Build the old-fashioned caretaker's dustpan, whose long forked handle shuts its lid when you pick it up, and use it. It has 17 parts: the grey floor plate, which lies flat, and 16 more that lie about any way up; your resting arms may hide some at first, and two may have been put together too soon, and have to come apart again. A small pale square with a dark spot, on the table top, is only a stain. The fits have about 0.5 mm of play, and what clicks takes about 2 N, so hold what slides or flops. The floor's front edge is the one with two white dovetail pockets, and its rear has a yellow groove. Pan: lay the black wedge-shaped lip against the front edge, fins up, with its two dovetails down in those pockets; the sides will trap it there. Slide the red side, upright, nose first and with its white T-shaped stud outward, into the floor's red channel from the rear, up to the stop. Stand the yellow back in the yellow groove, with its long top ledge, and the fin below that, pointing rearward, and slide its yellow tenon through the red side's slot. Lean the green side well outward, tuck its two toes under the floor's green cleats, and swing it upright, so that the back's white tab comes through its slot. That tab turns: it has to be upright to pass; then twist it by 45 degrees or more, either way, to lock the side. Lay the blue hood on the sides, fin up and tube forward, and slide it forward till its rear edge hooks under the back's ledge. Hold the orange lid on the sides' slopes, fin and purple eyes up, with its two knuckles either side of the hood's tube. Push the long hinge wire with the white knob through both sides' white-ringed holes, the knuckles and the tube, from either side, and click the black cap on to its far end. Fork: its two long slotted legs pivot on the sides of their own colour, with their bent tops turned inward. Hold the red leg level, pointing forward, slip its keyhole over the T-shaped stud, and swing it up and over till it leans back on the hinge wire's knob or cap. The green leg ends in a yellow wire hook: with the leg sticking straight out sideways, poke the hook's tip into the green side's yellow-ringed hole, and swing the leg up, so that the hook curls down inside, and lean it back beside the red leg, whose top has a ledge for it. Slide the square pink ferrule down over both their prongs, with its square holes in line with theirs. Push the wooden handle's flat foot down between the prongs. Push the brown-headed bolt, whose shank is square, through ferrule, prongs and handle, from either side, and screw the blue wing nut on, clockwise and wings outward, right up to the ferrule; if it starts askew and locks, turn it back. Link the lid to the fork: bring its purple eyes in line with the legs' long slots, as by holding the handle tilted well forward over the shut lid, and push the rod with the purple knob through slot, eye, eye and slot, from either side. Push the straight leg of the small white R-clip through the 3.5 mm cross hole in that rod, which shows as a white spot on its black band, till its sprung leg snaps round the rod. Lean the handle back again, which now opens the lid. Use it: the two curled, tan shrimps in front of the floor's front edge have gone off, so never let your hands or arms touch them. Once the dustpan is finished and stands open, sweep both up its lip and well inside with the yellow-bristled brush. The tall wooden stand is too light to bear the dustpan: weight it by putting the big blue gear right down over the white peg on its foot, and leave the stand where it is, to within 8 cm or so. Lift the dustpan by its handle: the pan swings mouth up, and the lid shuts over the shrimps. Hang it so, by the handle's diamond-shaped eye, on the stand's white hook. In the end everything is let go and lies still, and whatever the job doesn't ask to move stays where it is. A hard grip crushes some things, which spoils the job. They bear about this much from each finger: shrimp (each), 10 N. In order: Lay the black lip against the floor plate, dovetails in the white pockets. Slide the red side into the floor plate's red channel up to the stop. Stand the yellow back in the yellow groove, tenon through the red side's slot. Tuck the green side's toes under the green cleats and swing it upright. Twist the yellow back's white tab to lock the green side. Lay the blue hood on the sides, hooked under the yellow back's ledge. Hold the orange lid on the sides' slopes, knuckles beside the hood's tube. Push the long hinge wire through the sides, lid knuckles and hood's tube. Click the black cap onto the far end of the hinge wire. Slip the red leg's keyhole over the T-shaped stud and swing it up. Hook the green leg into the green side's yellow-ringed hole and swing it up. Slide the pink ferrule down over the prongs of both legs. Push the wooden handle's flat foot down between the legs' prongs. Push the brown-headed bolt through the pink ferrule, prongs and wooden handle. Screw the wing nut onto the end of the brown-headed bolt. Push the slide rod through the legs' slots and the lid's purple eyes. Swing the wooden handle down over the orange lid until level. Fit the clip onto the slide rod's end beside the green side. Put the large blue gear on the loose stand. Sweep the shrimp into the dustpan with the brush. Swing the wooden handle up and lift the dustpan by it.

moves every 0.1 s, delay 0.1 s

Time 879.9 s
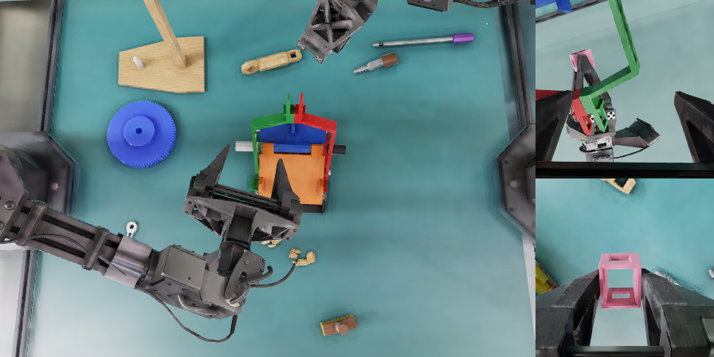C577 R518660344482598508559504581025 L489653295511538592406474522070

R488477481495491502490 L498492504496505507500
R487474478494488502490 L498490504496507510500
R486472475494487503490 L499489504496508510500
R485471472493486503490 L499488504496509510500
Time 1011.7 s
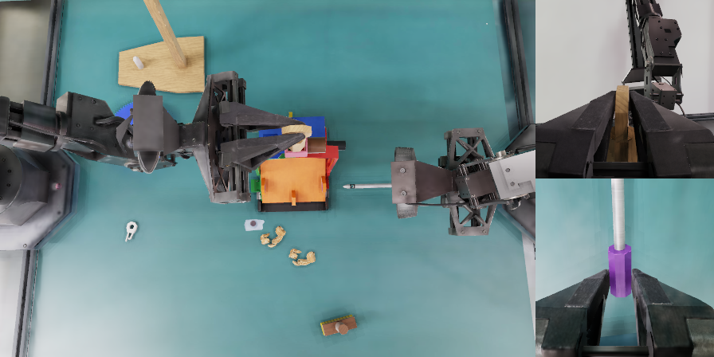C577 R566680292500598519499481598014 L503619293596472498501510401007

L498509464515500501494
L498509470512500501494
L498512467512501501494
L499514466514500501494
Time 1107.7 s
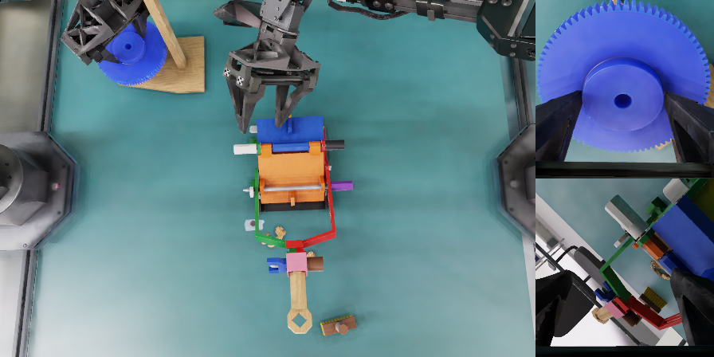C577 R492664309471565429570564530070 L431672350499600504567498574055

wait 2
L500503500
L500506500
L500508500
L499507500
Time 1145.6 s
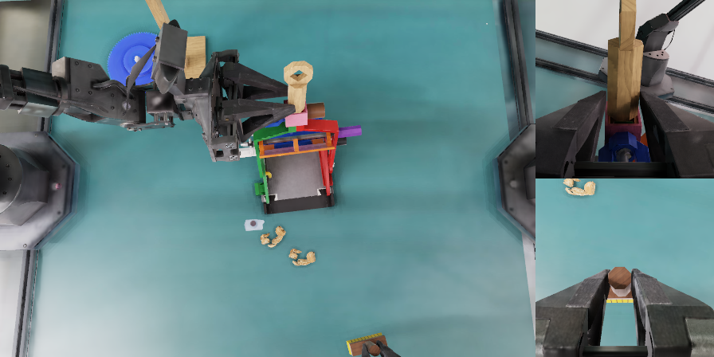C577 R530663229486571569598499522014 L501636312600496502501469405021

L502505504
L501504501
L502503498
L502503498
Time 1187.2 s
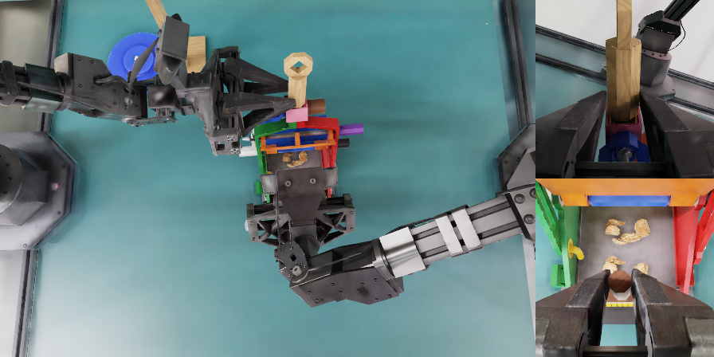C577 R505677289495569572600499508014 L502637313600496503501467406021

R500500510
R500500512
R500500510
R501501509
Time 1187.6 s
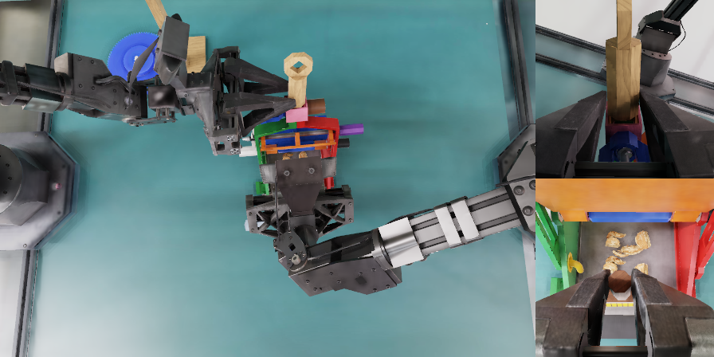C577 R504677292495569572600499508014 L502637313600496503501467406021

R501501509
R501501510
R501501511
R501500508
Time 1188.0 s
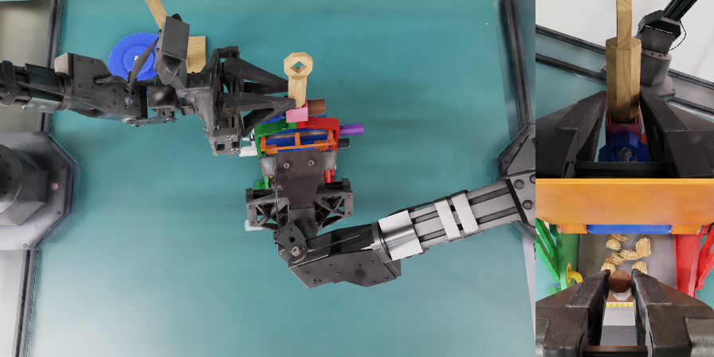C577 R504677295495569572600499508014 L502637313600496503501467406021

R501500505
R501501503
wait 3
R501496496
R502492491
R502490479
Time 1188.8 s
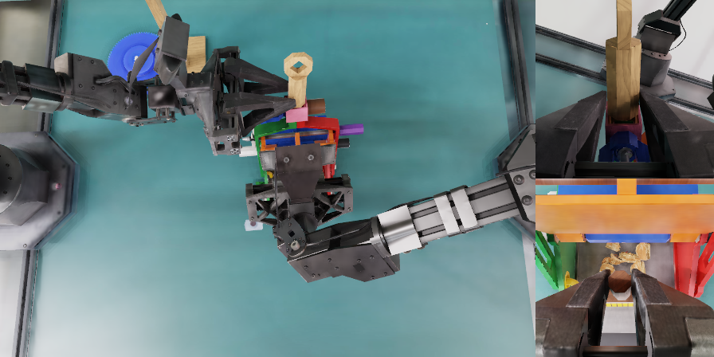C577 R505677296496569572600498507014 L502637313600496503501467406021

R500487468
R498485458
R498485454499498503490
R499487454
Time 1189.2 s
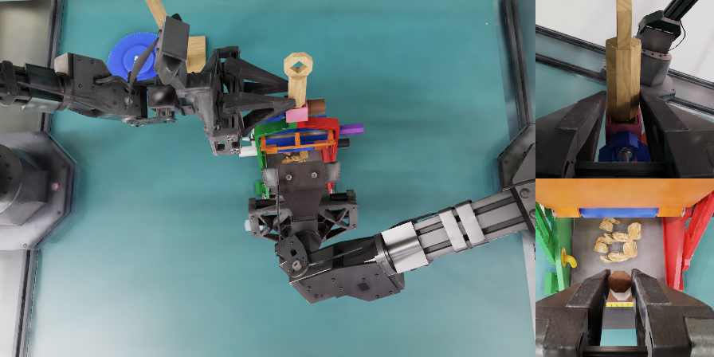C577 R506673286497570572600497507014 L502637313600496503501467406021

R499489455
R498493467
R499496470
R500496471
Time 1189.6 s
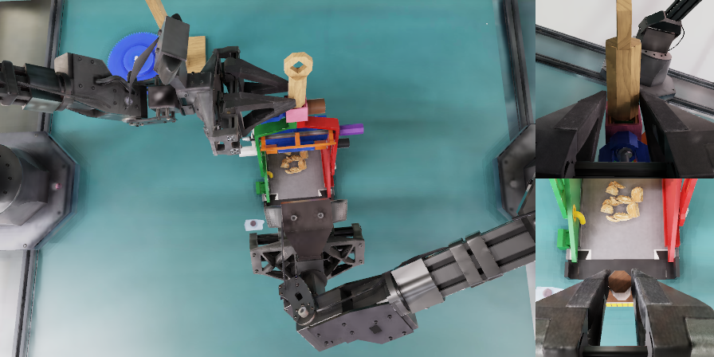C577 R507670276496570571600498507014 L502637313600496503501467406021

R500496471
R499498474
R499499478
R499498481
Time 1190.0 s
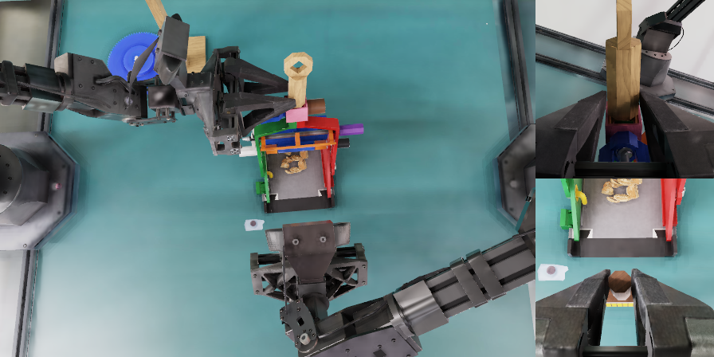C577 R507668270496570571600498507014 L502637313600496503501467406021

R499498482
R499499482
R499500482
R499499483
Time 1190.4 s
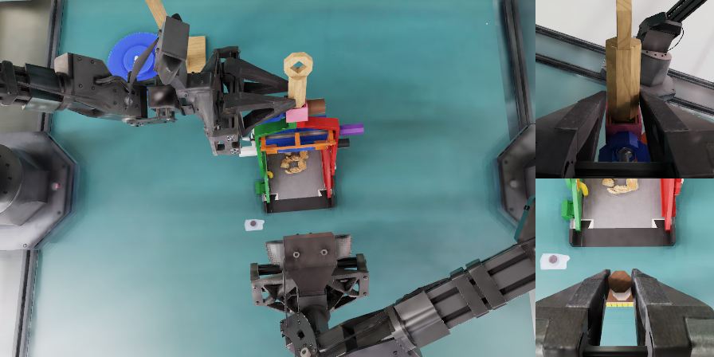C577 R507668266497570571600498507014 L502637313600496503501467406021

R499499483
R499499485
R499501488
R498501491
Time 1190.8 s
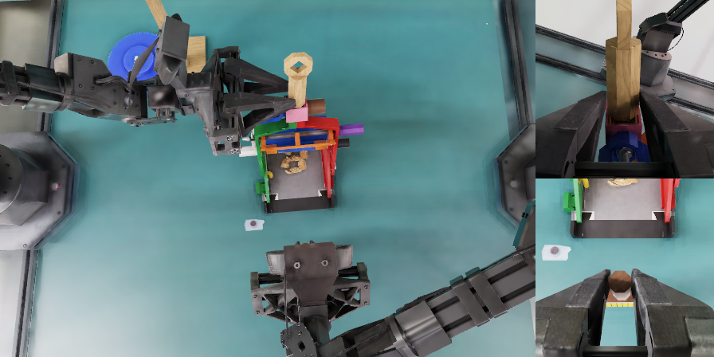C577 R507667264497570571600498507014 L502637313600496503501467406021

R499501492
R498500491
R499501492
R499500493
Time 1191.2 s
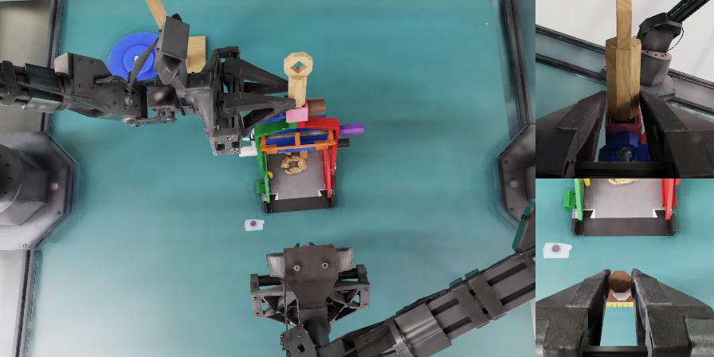C577 R507667263496570571600498507014 L502637313600496503501467406021

R499500496
hold
hold
hold
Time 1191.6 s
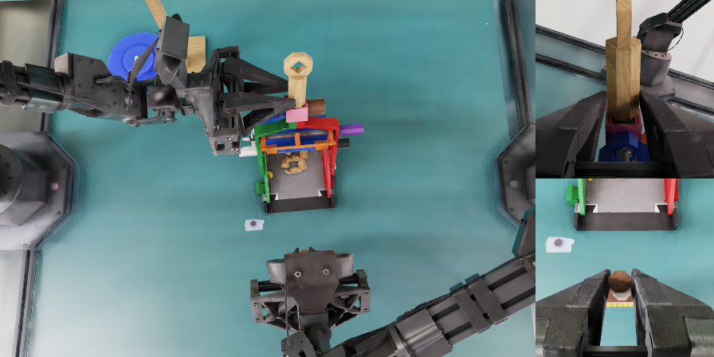C577 R507667261495570571600499507014 L502637313600496503501467406021

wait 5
R499504495500498500490
R498507490500496500490
R498507489500496500490
R498506490500496500490
R498504493501496500490
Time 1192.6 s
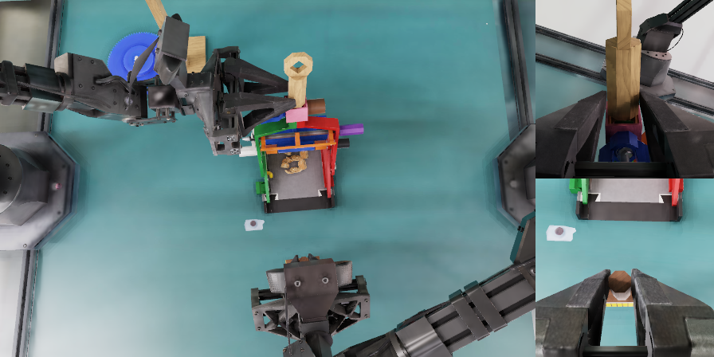C577 R507669259493570571599499510014 L502637313600496503501467406021

R497504494501496501490
R498504494500496500490
R498505494500497500490
R499505495500497500490
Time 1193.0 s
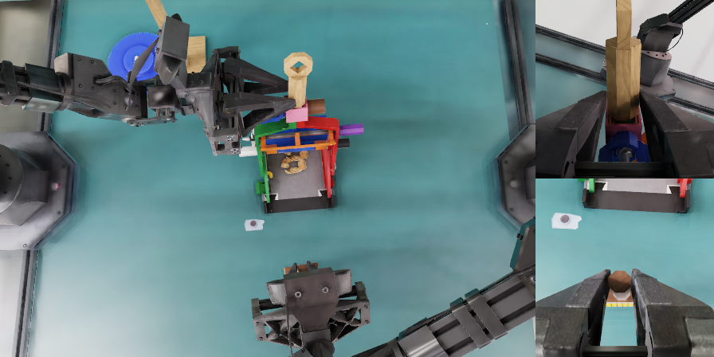C577 R506671256490570571599499514014 L502637313600496503501467406021

R499502497
hold
hold
hold
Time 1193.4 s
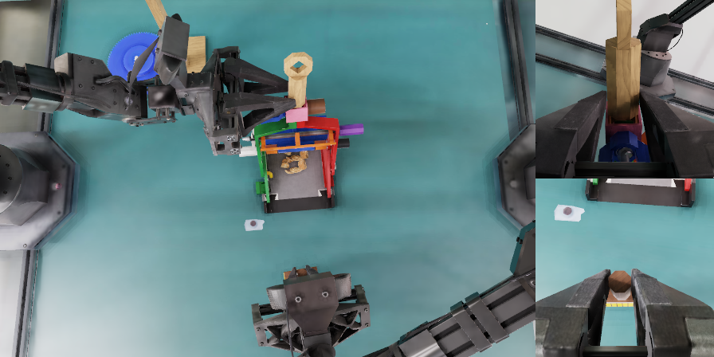C577 R506672255489570570599500516014 L502637313600496503501467406021

hold
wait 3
R501506501
R501510501
R500511500
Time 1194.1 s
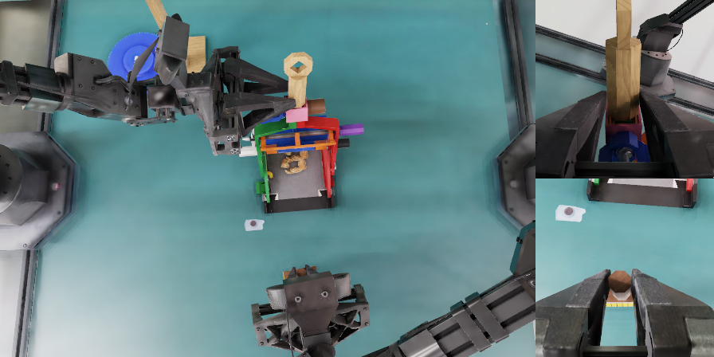C577 R506672255488570570599500517014 L502637313600496503501467406021

R501512501
R501510501
R501509500
R501510500
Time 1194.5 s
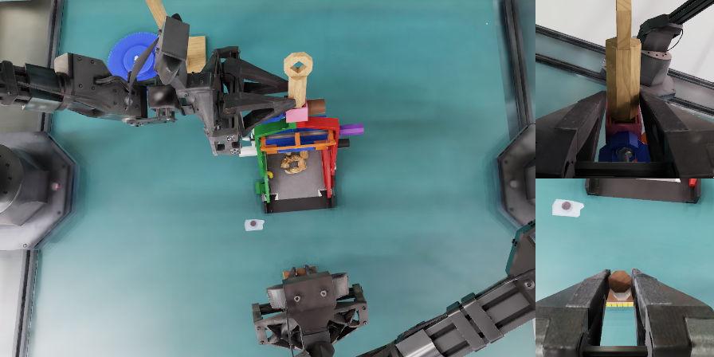C577 R506676255488570570599500517014 L502637313600496503501467406021

R501509500
R501507501
R501504500
R501503500
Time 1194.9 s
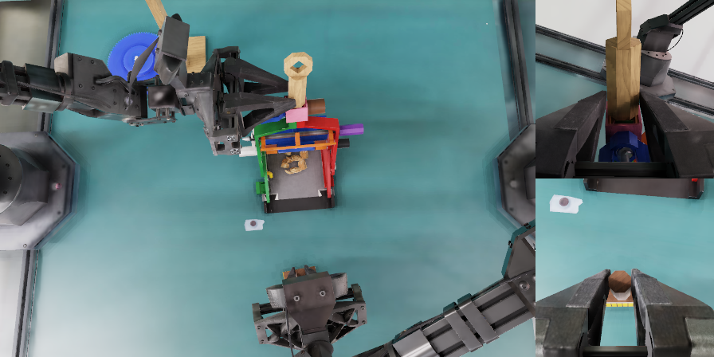C577 R506677255488570570599499517014 L502637313600496503501467406021

R501503500
R501502500
R501502500
hold
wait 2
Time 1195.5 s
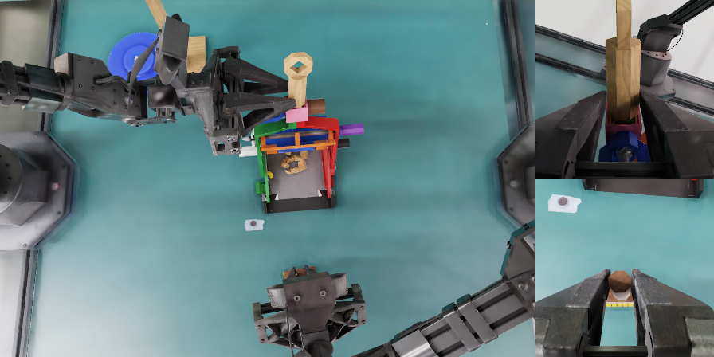C577 R506678255489570570599499517014 L502637313600496503501467406021

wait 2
R500500500501500499514
R500500500501500499513
R500499500500500500510
R498498499
R498498500
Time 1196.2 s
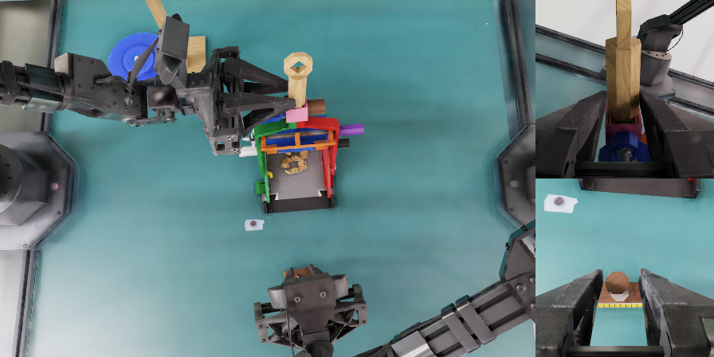C577 R506679255489569571599498516025 L502637313600496503501467406021

R499498500
R500491492
R501483484
R503477477
R504476474499500501500
R503484482
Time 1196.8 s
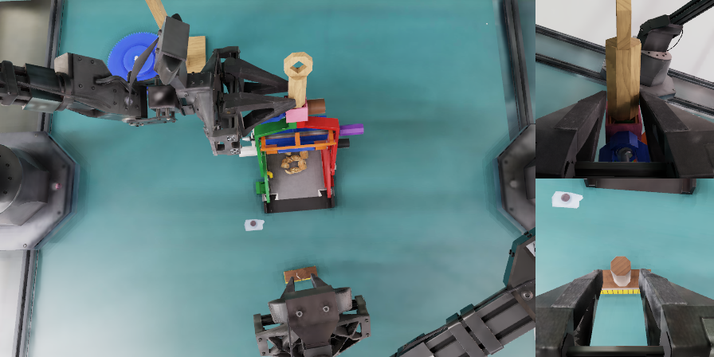C577 R507672249489569571599499516025 L502637313600496503501467406021

R501492491
R500497498
hold
hold
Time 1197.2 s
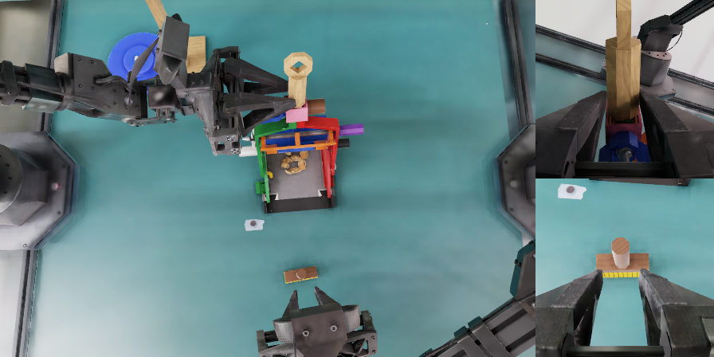C577 R508670247488569571599500516025 L502637313600496503501467406021

hold
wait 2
L501494496503500500490
L501488491505500500490
L501480490507500500490
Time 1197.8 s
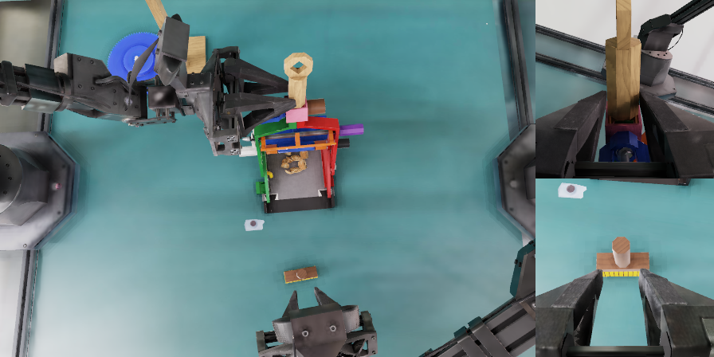C577 R508670247488570571599500516025 L502637312600497503501469405021

L500473491508500499490
L500468496509499498490
L501462499509499496490
L501457504510499495490
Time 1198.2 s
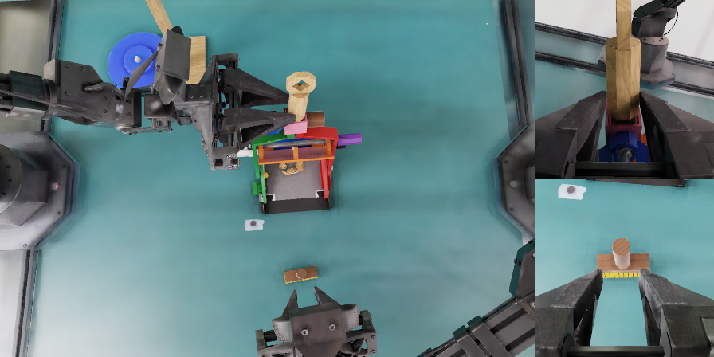C577 R508670247489570571599500516025 L502635307600503500501478402021

L502453508510498494490
L501451511510498493490
L501452512509498493490
L500451515507498493490
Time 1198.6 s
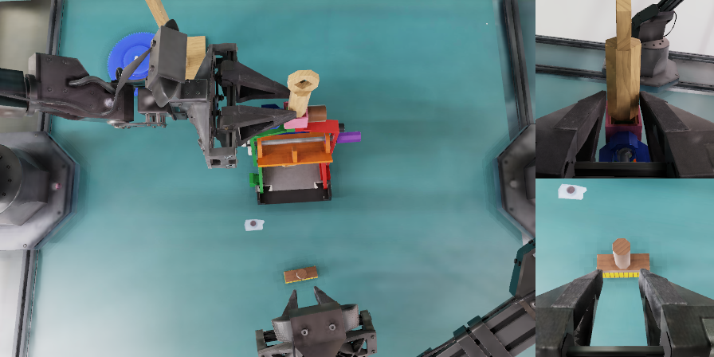C577 R508670247489570571599500516025 L502627306600504499500488401021

L500451518505497493490
L500451518502497493490
L499450517501497493490
L499450513501498493490
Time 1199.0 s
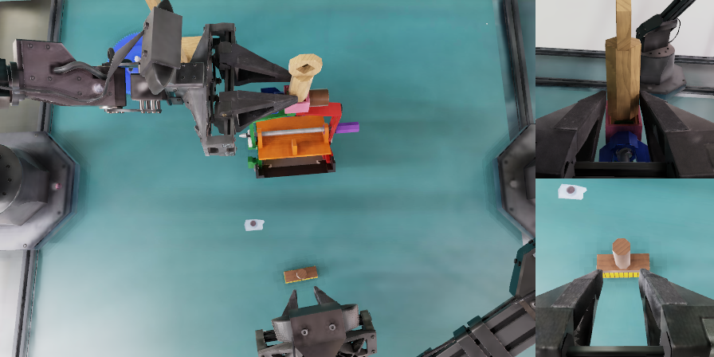C577 R508670247489570571599500516025 L502619309600505500500493400021

L499447512501498492490
L499453510501498491490
L498461510501498492490
L498467510501498492490
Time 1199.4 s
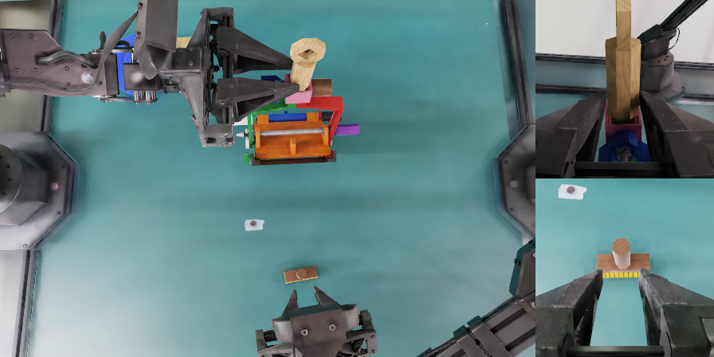C577 R508670247489570571599500516025 L502614309600505499499493400021

L498468510501498492490
L498468510500498491490
L498468510500498491490
L498474509500498493490
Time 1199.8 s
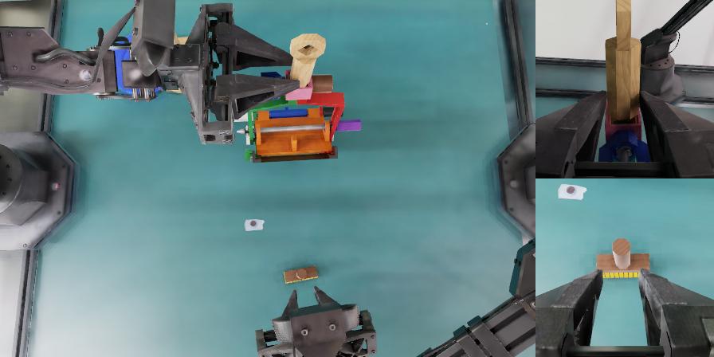C577 R508670247489570571599500516025 L502611310600503500500494400021

L498484505500499496490
L499493502
L500497500
hold
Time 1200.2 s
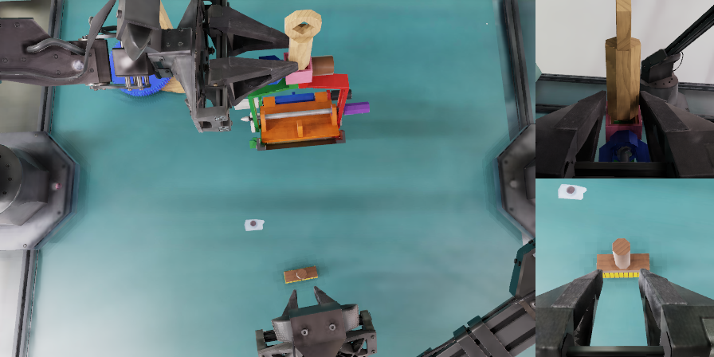C577 R508670247489570571599500516025 L502606312600498501501494400021

hold
hold
hold
hold
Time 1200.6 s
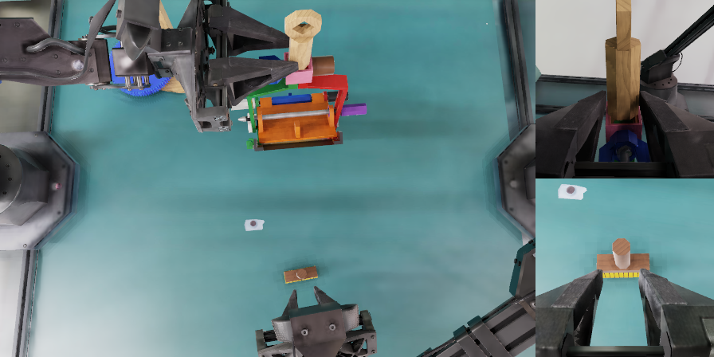C577 R508670247489570571599500516025 L502606312600498501501494400021

hold
hold
hold
hold
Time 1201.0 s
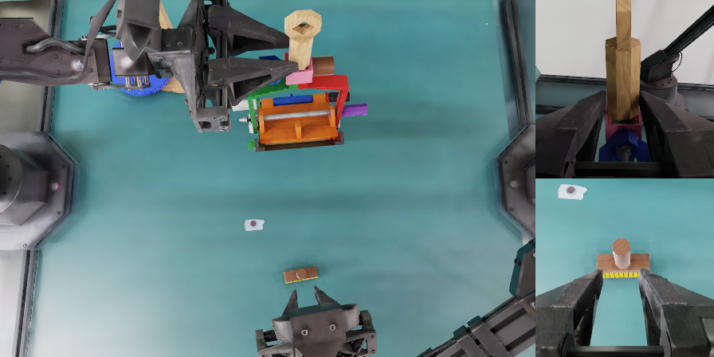C577 R508670247489570571599500516025 L502606312600498501501494400021

hold
hold
hold
hold
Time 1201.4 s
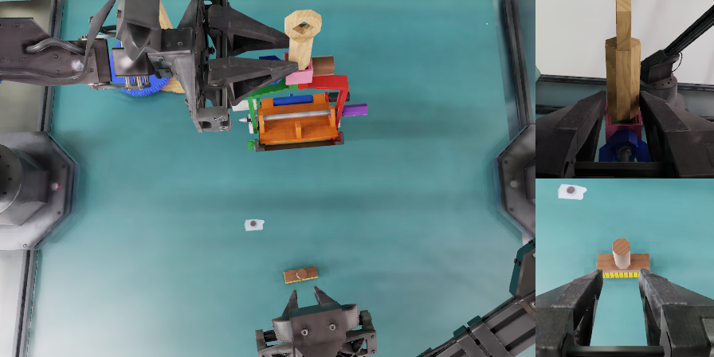C577 R508670247489570571599500516025 L502606312600498501501494400021

hold
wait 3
L499501509501494500490
L499501518501489499490
L498505522500485500490
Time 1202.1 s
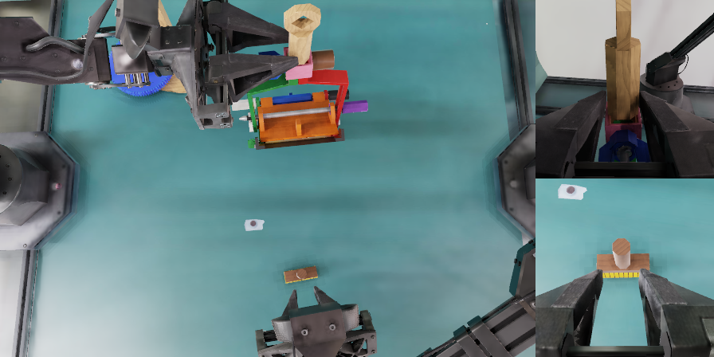C577 R508670247489570571599500516025 L502605314600497505505495400021

L498508522499485500490
L498512519498485501490
L498515518498485502490
L499518516498485503490
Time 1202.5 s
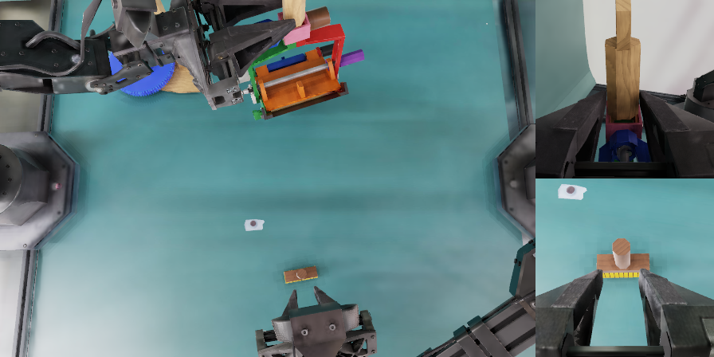C577 R508670247489570571599500516025 L500603323597494525525497403021

L499519516499485503490
L499519516499485503490
L499517516500485502490
L499515515500485502490
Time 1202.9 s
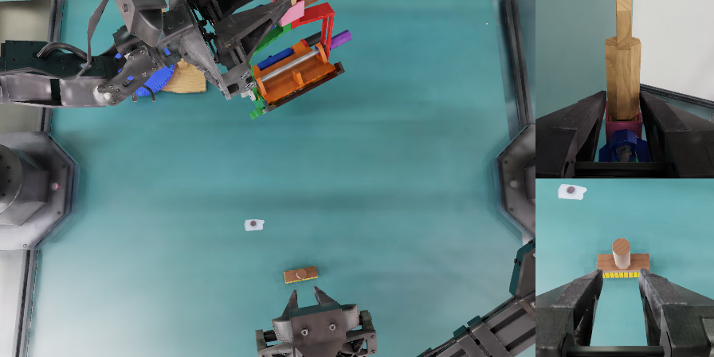C577 R508670247489570571599500516025 L498605330590494543543497410021

L500512514501485502490
L500509512501485502490
L500510511501486502490
L500510510501486502490
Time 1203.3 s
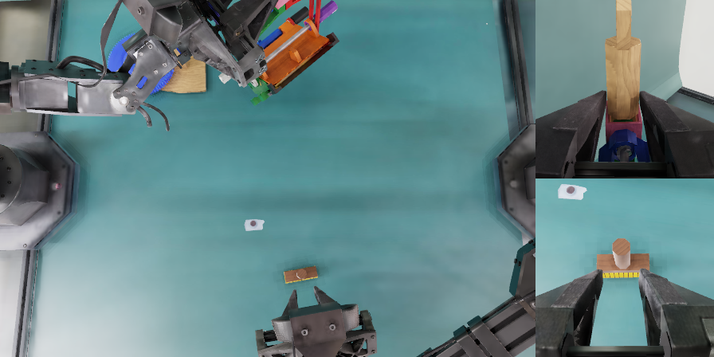C577 R508670247489570571599500516025 L496607337579494561561497421021

L500509510501486502490
L500509509501486503490
L500508507501486503490
L500508506501486503490
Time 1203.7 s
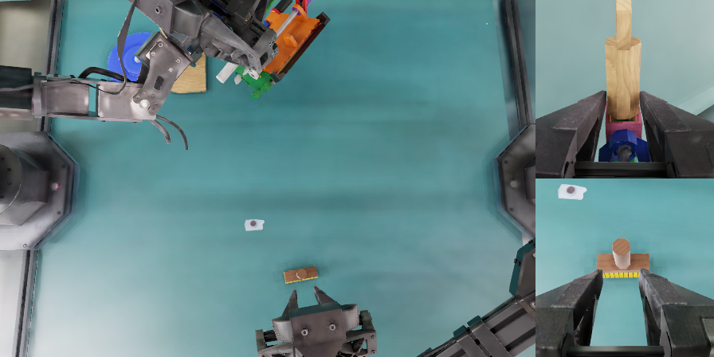C577 R508670247489570571599500516025 L494608342565494576576496435021

L500508505501486503490
L500508505502487503490
L500507504502487503490
L500506503502487503490
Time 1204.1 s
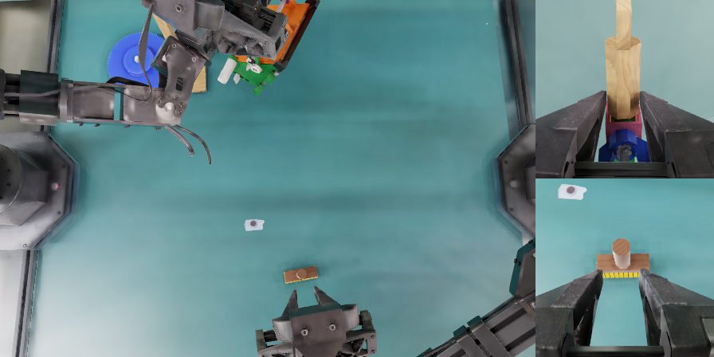C577 R508670247489570571599500516025 L491609346548496587587495452021

L500506503502486503490
L500504502502487503490
L500504501502487503490
L500505500502487504490
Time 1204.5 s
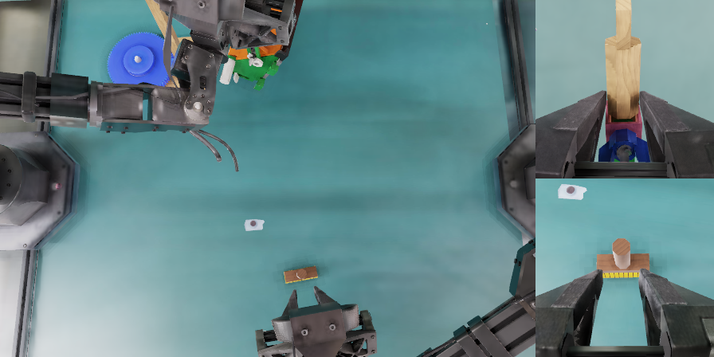C577 R508670247489570571599500516025 L488609349529497596595495470021

L499504500503487503490
L499503500503487503490
L498503500503487503490
L498503499502492503490
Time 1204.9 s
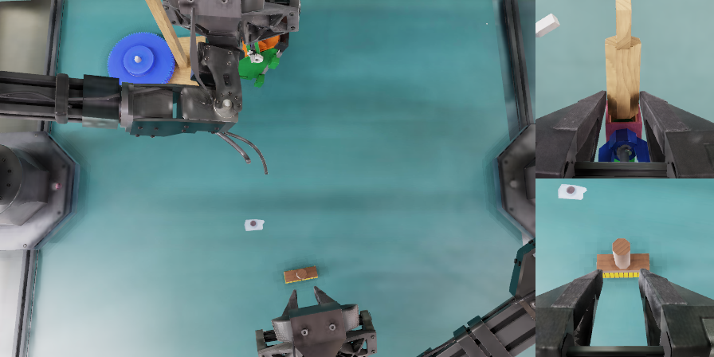C577 R508670247489570571599500516025 L485610350510497599599495490021

L498502498503498503490
L498502498503501504490
L498502498503502504490
L496502498503502504490
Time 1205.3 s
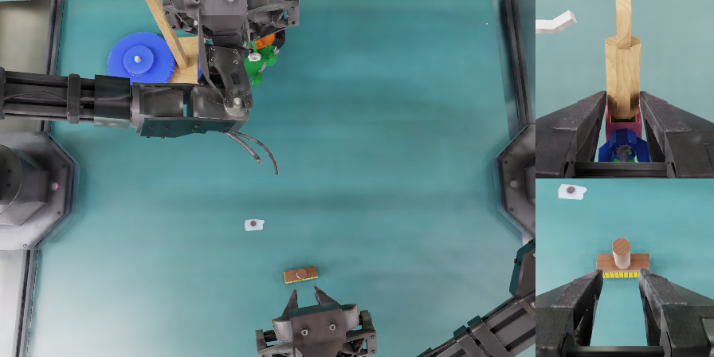C577 R508670247489570571599500516025 L483611351503497600600496497021

L494500499503502503490
L495497499503502502490
L497497499503502501490
L500497499503502501490
